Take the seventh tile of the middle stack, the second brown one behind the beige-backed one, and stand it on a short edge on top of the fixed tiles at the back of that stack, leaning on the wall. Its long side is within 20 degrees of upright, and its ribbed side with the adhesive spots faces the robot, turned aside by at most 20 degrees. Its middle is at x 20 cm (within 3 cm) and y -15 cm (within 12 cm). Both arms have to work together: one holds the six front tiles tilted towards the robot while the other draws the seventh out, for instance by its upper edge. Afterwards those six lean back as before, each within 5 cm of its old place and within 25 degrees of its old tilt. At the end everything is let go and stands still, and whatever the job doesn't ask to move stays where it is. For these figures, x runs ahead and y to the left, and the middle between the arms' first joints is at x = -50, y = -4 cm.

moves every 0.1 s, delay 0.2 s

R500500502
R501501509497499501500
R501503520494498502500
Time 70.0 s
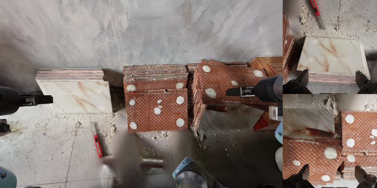C558 R599608320499588547400502494088 L411607306498588548400502491088

R500505533490497502500
R497511544488497502500
R493517555486497501500
R486526563485496500500
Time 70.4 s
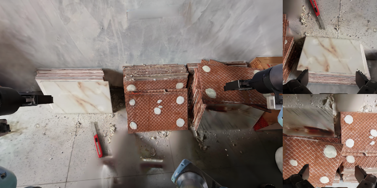C558 R599610328496592539400499492088 L411607306498588548400502491088

R477534570485495498500
R468543572485495497500
R460550571486495495500
R454554565487495494500
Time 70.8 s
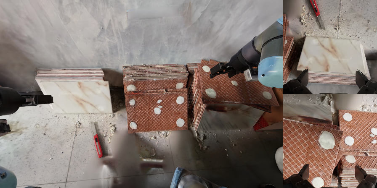C558 R593620351495598521401498487088 L411607306498588548400502491088

R451554556489495493500
R454549545491496494500
R462540532493497495500
R475525520496498497500
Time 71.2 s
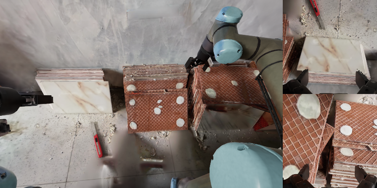C558 R577639374501600505402503481088 L411607306498588548400502491088

R489511508
R497502502
hold
hold
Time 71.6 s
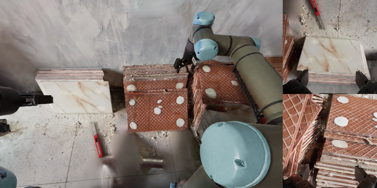C558 R569648381505600500403505478088 L411607306498588548400502491088

hold
L501500501
L502501503500498498500
L504501506500496497500
L507502509500494494500
L510502512500493493500
L513503515500491491500
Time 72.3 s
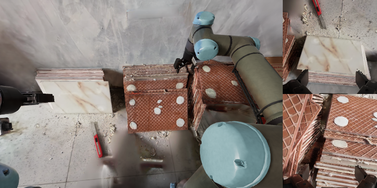C558 R569648381505600500403505478088 L412608307498588548401505488088

L514504518500489490500
L517505520500487488500
L519505523500486487500
L521507524499485485500
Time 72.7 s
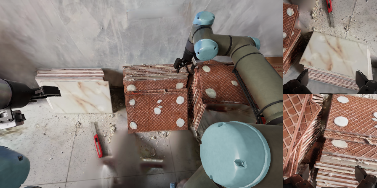C558 R569647381505600500403505478088 L416609312502588548404516476088

L522508526498484484500
L523509527498483483500
L524509528497481483500
L526511528497481482500
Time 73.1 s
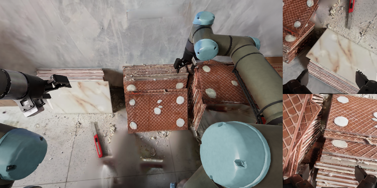C558 R569647381505600500403505478088 L423612321510587548416532457088

L528512528496480481500
L529512529495480480500
L529515529494479480500
L529515529493479479500
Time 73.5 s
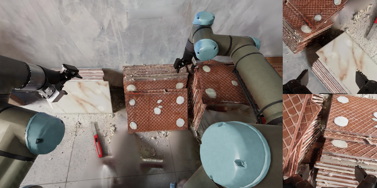C558 R569647381505600500403505478088 L433616331518586547438547437088

L530516528493479479500
L530517527491479479500
L530517527491479480500
L530518526490479480500
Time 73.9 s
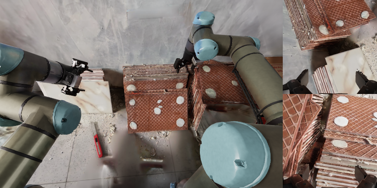C558 R569647381505600500403505478088 L443622342528584546471553420088

L530518524490479480500
L529518522489480480500
L529519521489480481500
L528520520488481481500
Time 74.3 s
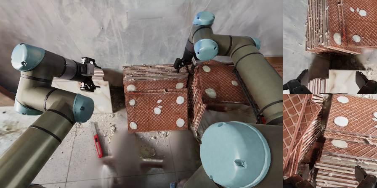C558 R569647381505600500403505478088 L454628351537582544507545411088

L527519519488482482500
L525520516487483483500
L524518515488484484500
L523518513488485484500
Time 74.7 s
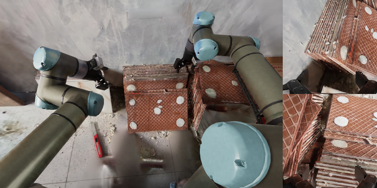C558 R569647381505600500403505478088 L464636358545579542537526411088

L522517512488486485500
L520517510488487487500
L518516509489488488500
L516514508490489489500
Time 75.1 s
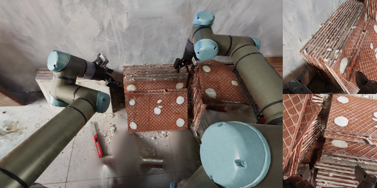C558 R569647381505600500403505478088 L471642363553575539557503418088

L515513507491490490500
L513512505491492492500
L511509504493493493500
L509507503494495494500
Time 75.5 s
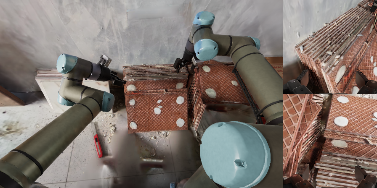C558 R569647381505600500403505478088 L477648365557573537567485427088

L507505503496496496500
L504504502497498498500
L502501501
hold
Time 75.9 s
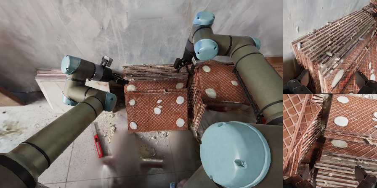C558 R569647381505600500403505478088 L480650366560572536570476433088

hold
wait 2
L504504500
L506507499
L507510499
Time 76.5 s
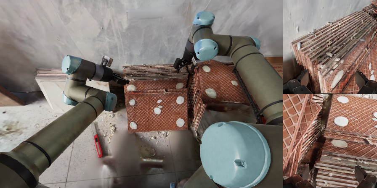C558 R569647381505600500403505478088 L480651367560572536570475433088

L506509498
L506508499
L506507499
L505507500
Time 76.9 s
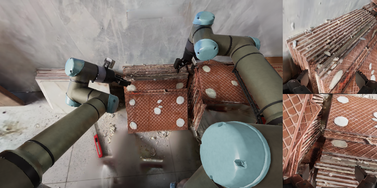C558 R569647381505600500403505478088 L482653366560572536570475433088

L504506499
L503505500
L503504501
L503504502
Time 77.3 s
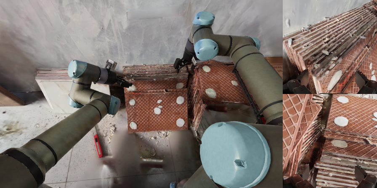C558 R569647381505600500403505478088 L484656366560572536570475433088

L504503502
L503503502
L503502502
L502502502
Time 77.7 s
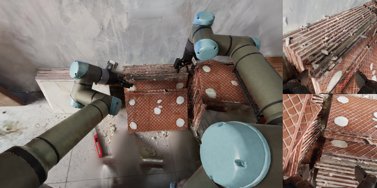C558 R569647381505600500403505478088 L485657366560572536570475433088

L502501502
L502500502
L503500502
L503500502
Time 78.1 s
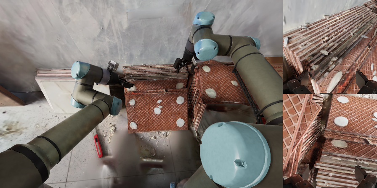C558 R569647381505600500403505478088 L486658367560572536570475433088

L503500502
L502499502
L503500502
L503500502
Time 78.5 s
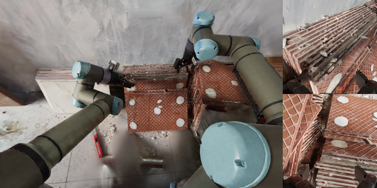C558 R569647381505600500403505478088 L487658367560572536570475433088

L503500501
L503499501
L503499501
L502499501
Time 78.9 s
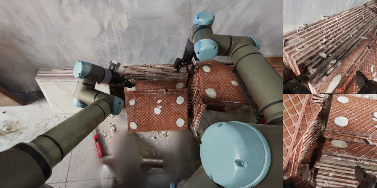C558 R569647381505600500403505478088 L488658367560572536570475434088

L502499500
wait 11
R501502500500499499500 L500498498501505498500
R502504500 L499498496502510496500
R502506499500498499500 L499497493502513495500
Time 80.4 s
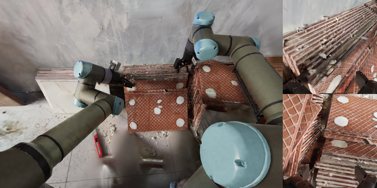C558 R569647381505600500403505478088 L488658367560572536570475433088

R502507499 L499497492502513495500
R503506499500498499500 L500497490504510497500
R503505499 L501497489505508498500
R503504499 L502497489505504499500
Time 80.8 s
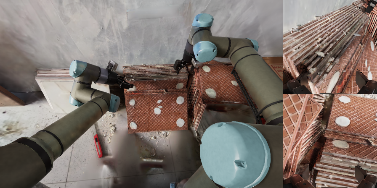C558 R569649380506600501403506476088 L487658365568568529559474424088

R502504499500499499500 L503497489504503499500
R502503500 L503497490504501500500
R502503499 L504497490504501500500
R501503499500499500500 L504497491504501500500
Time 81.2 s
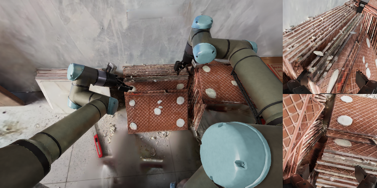C558 R570651380507600501403507475088 L487657362570566529555478419088

R501502499 L503497494
R501501500 L503497494502501500500
R501501500 L503497494502500500500
R501502500500499500500 L503497492503500500500
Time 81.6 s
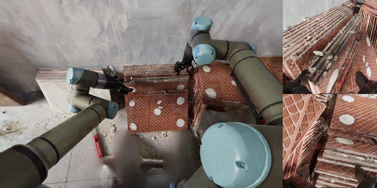C558 R570652380507600501404507474088 L487657360569565532555481418088

R501502500 L503498493503501500500
R502502500 L502498494
R502502500 L502498495502501500500
R502502500500500499500 L502498495502500499500
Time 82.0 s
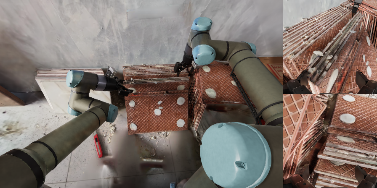C558 R570652380507600501404507473088 L488657358569564534555484418088

L502498496
L502498497
L502498496501501500500
L502498496
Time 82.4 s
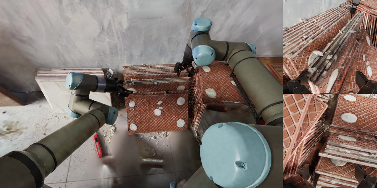C558 R571653380508600501404508473088 L488657357569563535555485418088

L502498495502501500500
L502498496
L502498496502501500500
L502498496
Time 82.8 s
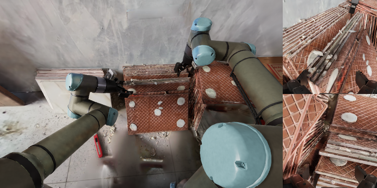C558 R571653380508600501404508473088 L488657356569563536555487417088

L502498496502500500500
L502498496
L502498496502500500500
L502498496
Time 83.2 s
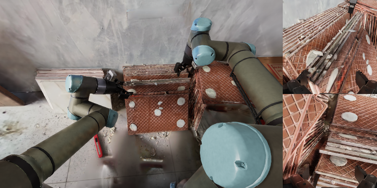C558 R571653380508600501404508473088 L488657355569562537555488417088

L502498497
L502498498
L502498498
L502498498
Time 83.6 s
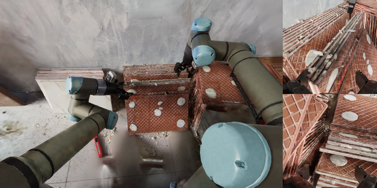C558 R571653380508600501404508473088 L488657354569562538555490417088

L502498499
L502498499
L502498499
L502498499
L502498499
L502498499
L502498499
L502498499
L502498499
L502498499
R500506500 L502498499
R500512500 L502498499
R500516500 L502498499
R500516500 L502498499
R500516500 L502498499
R500517499 L502498499
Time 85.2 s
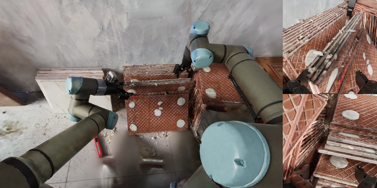C558 R571657380508600501404508473088 L488657354569562538555490417088

R500517500500499499500 L502498499
R500512500 L502498499
R500506500 L502498499
L502498499
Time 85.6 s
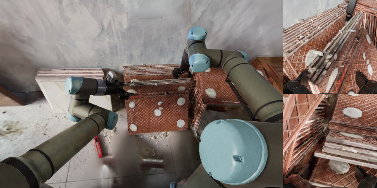C558 R571663380509600501404509472088 L488657354569562538555490417088

R499500500 L502498499
R499498501 L502498499
R497498500500501501500 L502498499
R495497500 L502498499
R493497499500504502500 L502498499
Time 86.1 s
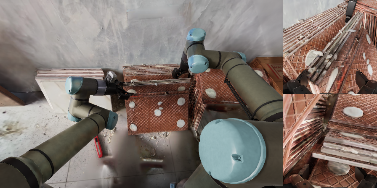C558 R570664380509600501404509472088 L488657354569562538555490417088

R492496499500505502500 L502498499
R492497499500504502500 L502498499
R492498499 L502498499
R491498500 L502498499
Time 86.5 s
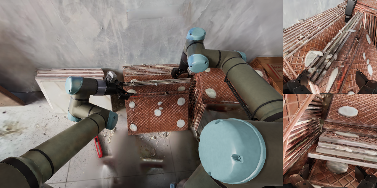C558 R568663379507600500403507477088 L488657354569562538555490417088

R490498499501501500500 L502498499
R489498499 L502498499
R489498499 L502498499
R488498499 L502498499
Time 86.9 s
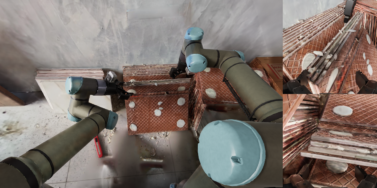C558 R566663379507600500403507478088 L488657354569562538555490417088

R488498499 L502498499
R489498499 L502498499
R489498499 L502498499
R489498500 L502498499
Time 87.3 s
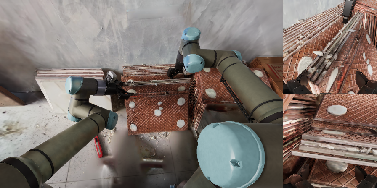C558 R562663379507600501403507478088 L488657354569562538555490417088

R489499500 L502498499
R492499500 L502498499
R495499500 L502498499
R501499496505500501500 L502498499
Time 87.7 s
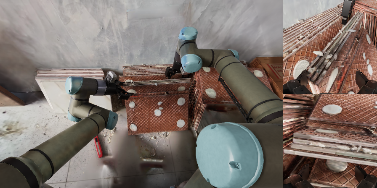C558 R559662378507600501403507478088 L488657354569562538555490417088

R505498491511500501500 L502498499
R505498490510500501500 L502498499
R509494497508502502471 L502498499
R512494501506503503471 L501498499
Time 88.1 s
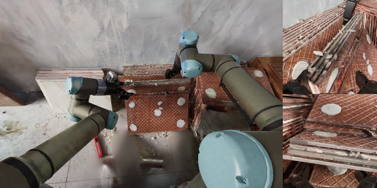C558 R559662377507599508403508479088 L488657354569562538555490417088

R516492502507503504472 L501498499
R514492502507502503489 L501498499
R514493502506503503471 L501498499
R514492502507503503471 L501498499
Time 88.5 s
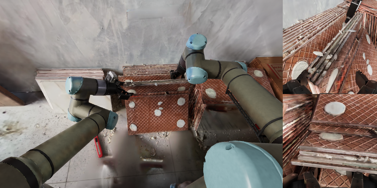C558 R563661377504599517402507482059 L488657354569562538555489417088

R515492502507503504471 L501498499
R514492502507503503485 L501498499
R514493502507503503470 L501498499
R514492502507503503471 L501498499
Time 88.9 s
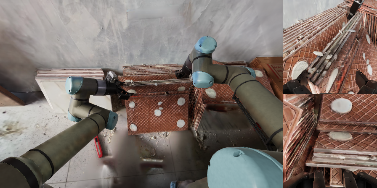C558 R569658377500597525401504486030 L488657354569562538555489417088

R515492502508503504473 L501498499
R514492502507503503488 L501498499
R510496498505502502500 L501498499
R507498495503500501500 L501498499
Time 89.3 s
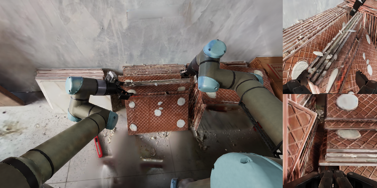C558 R574656378498594533400501491000 L488657354569562538555489417088

R503499495 L501498499
R502498498 L501498499
L499497502
L497496505
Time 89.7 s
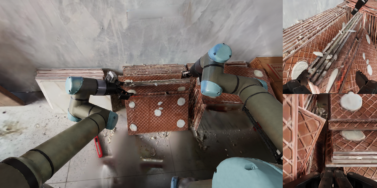C558 R576656377497593537400500491000 L488657354569562538555489417088

L494491506
L491488504
L491485502
L491484502
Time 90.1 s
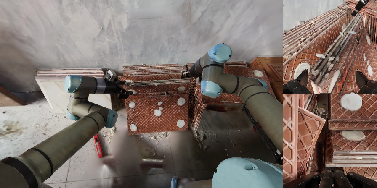C558 R576656377497593537400500491000 L487655355569562537554489417088

L494488502
L493489502500503503488
L492488502499506506488
L490484502498508508490
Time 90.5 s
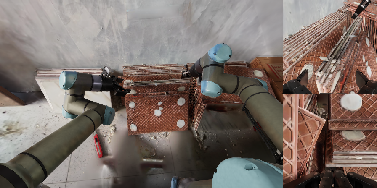C558 R576656377497593537400500491000 L485651355569562537554489417087

L493488502499505505500
L494494507499506508493
L493500512498507511493
L493500512498507511493
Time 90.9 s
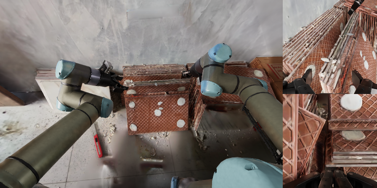C558 R576656377497593537400500491000 L482647356566568530548492413076

L494502512498507511493
L494502513498508512493
L495501512498508511494
L494502511498507510493
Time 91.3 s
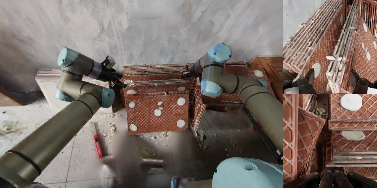C558 R576656377497593537400500491000 L480647360559578523541496409065

L494502511498507511493
L494502513499507511494
L495501511499507510493
L496502510499506509493
